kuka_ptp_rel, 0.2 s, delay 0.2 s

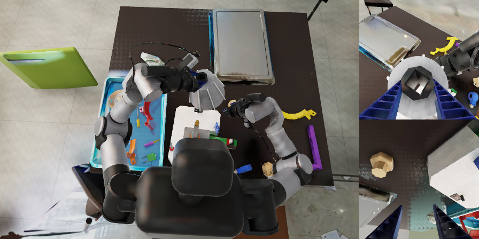R joints -37 -49 21 -98 -60 72 82, 480 -195 150, 35 29 -89, -64 77 0, 50. L joints -69 34 -13 -103 68 84 81, 475 -38 446, 42 -73 -54, -82 -56 12, 47. Camera -47 22 1341, 35 2 -94, 4 -100 -1

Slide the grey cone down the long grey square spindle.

R: PTP_REL {A1 1.01, A2 1.48, A3 -0.01, A4 2.12, A5 4.55, A6 -2.63, A7 3.35}
R: GRIP(51.1)
L: PTP_REL {A1 -3.21, A2 1.10, A3 0.78, A4 -1.92, A5 3.43, A6 4.22, A7 -2.32}
L: GRIP(1.4)
